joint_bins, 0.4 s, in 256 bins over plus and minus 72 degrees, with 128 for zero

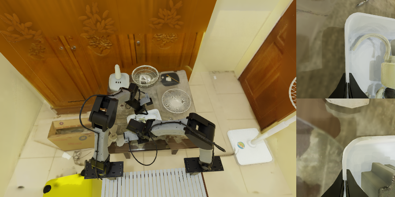R joints 67 108 67 -30 8 -37, 181 84 48, 26 25 -93, 93 19 31, 3. L joints -22 121 81 -44 39 50, 334 30 51, -16 -62 -77, -93 -16 33, 3. Camera -165 45 957, 56 -3 -83, -5 -100 0

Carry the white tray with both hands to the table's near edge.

139 120 114 129 135 150 0 113 127 121 135 128 125 0
